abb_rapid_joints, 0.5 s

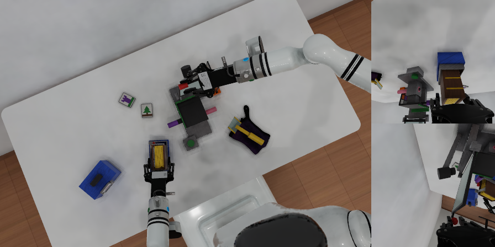R joints 48 75 -132 -68 -33 -43 251, 446 -18 291, 27 87 -42, -90 7 -43, 22. L joints 33 -109 125 117 -17 -29 191, 299 150 115, 72 -31 -62, 40 92 0, 57. Camera 275 76 1087, 10 -6 -99, -44 -90 1
T_ROB_R: MoveAbsJ [48.0,75.2,-132.2,-68.0,-33.3,-43.5,251.5], vmax, fine, tool0;
T_ROB_R: g_MoveTo 22.2;
T_ROB_L: MoveAbsJ [32.8,-109.4,124.6,116.8,-17.4,-29.4,190.6], vmax, fine, tool0;
T_ROB_L: g_MoveTo 57.1;

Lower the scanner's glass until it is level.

T_ROB_R: MoveAbsJ [31.1,79.0,-129.9,-80.7,-31.2,-38.2,228.2], vmax, fine, tool0;
T_ROB_R: g_MoveTo 19.4;
T_ROB_L: MoveAbsJ [40.2,-101.6,125.7,126.2,-19.6,-28.4,190.4], vmax, fine, tool0;
T_ROB_L: g_MoveTo 58.2;
